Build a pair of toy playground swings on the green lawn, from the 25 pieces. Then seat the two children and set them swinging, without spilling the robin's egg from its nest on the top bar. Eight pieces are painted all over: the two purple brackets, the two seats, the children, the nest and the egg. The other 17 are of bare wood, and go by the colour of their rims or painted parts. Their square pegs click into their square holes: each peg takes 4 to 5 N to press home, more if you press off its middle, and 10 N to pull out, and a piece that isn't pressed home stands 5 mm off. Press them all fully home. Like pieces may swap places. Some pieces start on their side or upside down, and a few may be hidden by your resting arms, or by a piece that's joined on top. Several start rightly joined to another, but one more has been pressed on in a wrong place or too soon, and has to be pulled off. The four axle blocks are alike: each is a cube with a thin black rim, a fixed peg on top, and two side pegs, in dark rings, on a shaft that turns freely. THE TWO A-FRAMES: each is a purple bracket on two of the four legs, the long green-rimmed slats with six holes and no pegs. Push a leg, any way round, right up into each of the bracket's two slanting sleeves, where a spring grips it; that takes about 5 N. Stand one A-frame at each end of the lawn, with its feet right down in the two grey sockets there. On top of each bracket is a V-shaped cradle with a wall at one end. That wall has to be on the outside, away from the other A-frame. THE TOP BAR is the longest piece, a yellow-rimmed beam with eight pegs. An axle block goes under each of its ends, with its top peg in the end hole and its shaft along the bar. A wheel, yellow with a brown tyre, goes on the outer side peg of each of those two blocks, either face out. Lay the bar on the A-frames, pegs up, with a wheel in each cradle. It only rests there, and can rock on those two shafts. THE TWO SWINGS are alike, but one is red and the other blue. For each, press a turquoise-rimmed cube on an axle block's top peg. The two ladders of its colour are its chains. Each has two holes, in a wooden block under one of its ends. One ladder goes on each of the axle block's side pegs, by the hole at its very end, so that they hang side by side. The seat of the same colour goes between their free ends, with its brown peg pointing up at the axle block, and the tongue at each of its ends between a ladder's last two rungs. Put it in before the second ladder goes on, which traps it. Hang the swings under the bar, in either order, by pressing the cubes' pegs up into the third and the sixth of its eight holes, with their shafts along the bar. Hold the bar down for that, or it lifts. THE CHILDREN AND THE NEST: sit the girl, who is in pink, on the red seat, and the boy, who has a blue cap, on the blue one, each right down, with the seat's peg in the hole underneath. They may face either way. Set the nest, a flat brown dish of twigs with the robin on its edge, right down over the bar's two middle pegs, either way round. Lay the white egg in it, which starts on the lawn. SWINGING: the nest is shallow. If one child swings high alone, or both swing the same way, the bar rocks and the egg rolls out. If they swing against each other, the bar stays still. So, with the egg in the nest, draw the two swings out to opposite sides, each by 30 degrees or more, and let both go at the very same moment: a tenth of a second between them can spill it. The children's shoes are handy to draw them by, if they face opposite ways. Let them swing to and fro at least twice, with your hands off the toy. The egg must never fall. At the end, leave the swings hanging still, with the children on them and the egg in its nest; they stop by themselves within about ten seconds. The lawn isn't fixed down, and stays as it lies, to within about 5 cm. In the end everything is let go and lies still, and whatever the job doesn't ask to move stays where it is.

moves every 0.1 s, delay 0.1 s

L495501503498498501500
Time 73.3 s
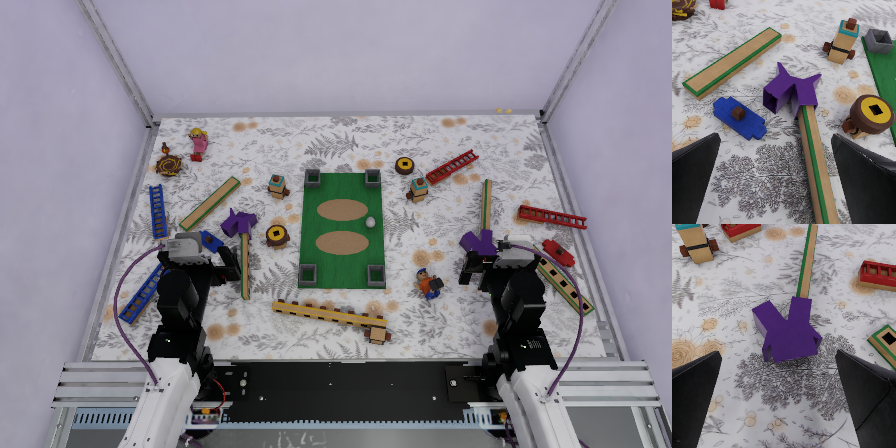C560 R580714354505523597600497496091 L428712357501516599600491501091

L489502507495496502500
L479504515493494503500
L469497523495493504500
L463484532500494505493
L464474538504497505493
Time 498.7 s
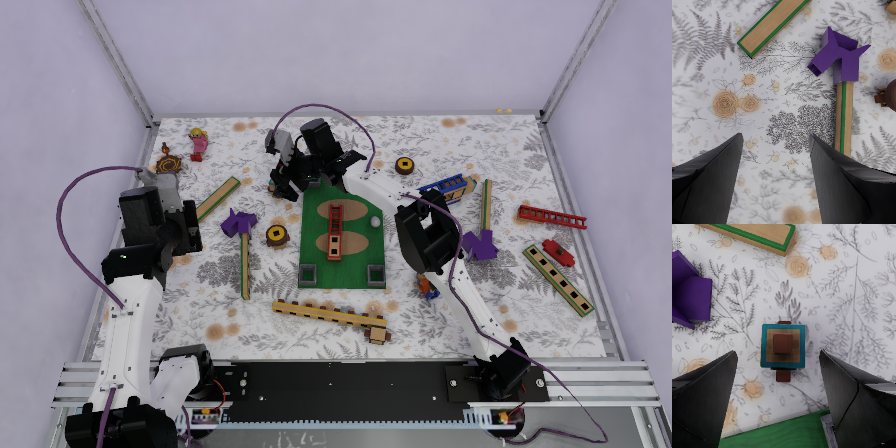C560 R458724410416549523527500596065 L416697357490567573599502513053

R499502505500503500500 L503495506504502500500
R500502505500503500500 L503495506504502500500
R501501504500503499500 L502495506504502500500
R501500504500503499500 L502496504503502500500
R502500504500503499500 L501498503
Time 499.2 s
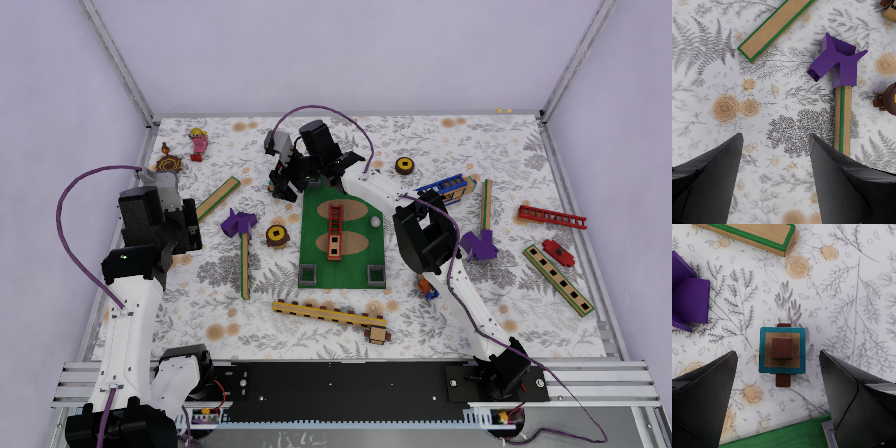C560 R457724410416549523527501596065 L416696358490565575599502512053

R502501503500503499500 L501499501
R503502502500503499500
R503503502499503499500
R503503502499503498500
R503504502499503498500
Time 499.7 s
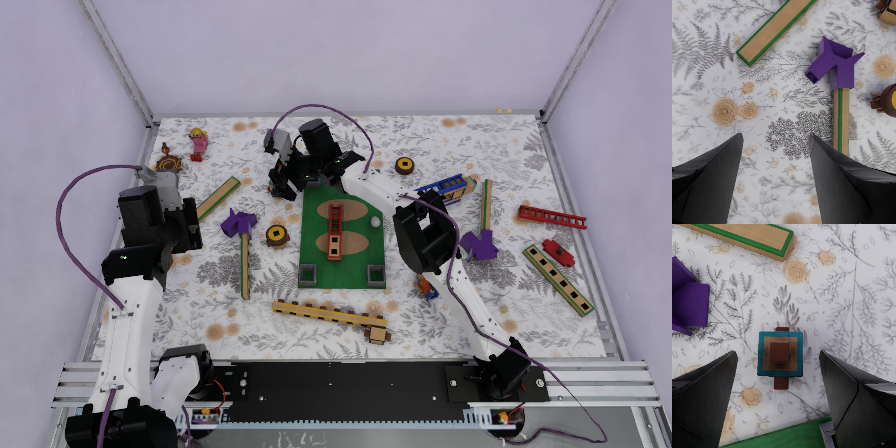C560 R457724411416548524527500596065 L417696358491565576599502511053

R503503502499503498500
R503504502499503498500
R503503502499503498500
R503503502499503498500
R503504502499503498500
R503504501499503498500
R503504502499503498500
R503504502499503498500
R503504502499503498500
R503504502499503498500
R503504502499503498500
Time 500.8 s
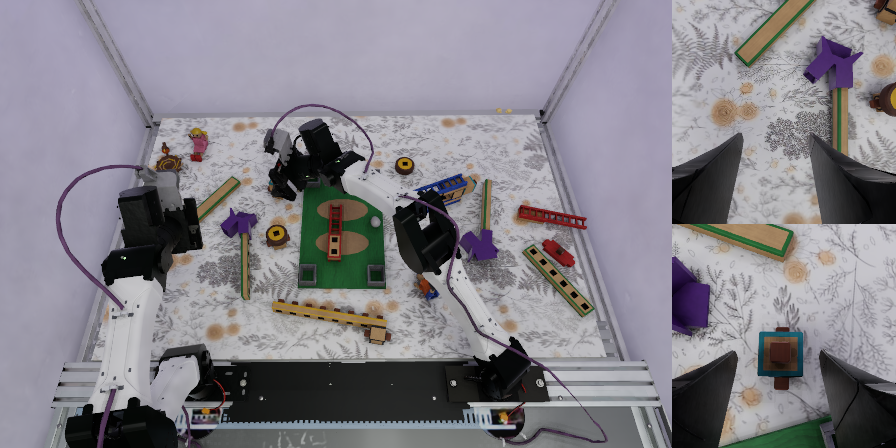C560 R457724411416548524527500596065 L417696358491565576599501510053

R503503501
R503503500
R502503499
R502503499
R501502498
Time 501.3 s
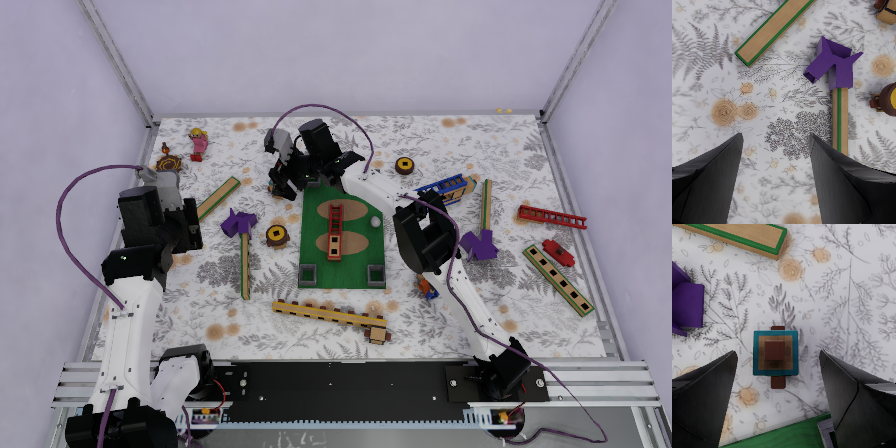C560 R458724411417549526529500596065 L417696358491565576599501510053

R501502498
R501502498
R502502498
R502502499
R502502499
R502502499
R502502499
R502502499
R502502499
R501502499
R502502499500500499460
R502502499500500499460
R501502499499500499460
R501502499499500499469
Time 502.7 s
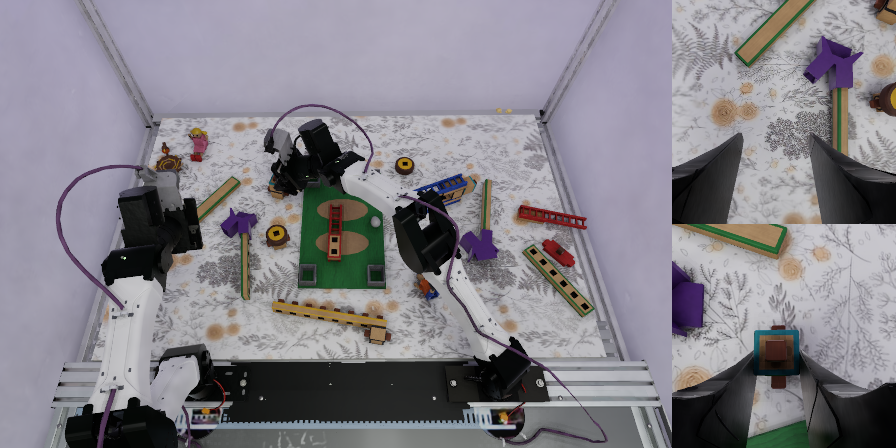C560 R458724411417549526530500595031 L417696358491565576599501510053

R501502499499500499469
R501502499500500500469
R501502499
R501502499
R501502499
R501502499
R501502499
R501502499
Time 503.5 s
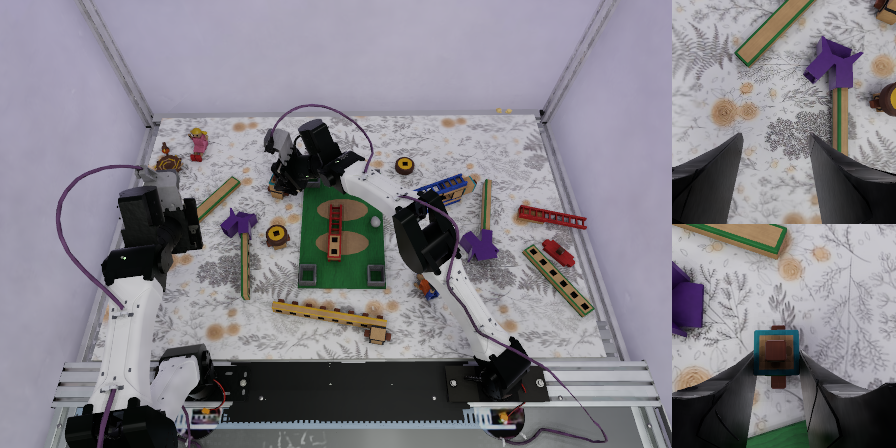C560 R457724411417549526530500595031 L417696358491565576599501510053

R502502498
R502502498
R503502498
R503502498
R503495497
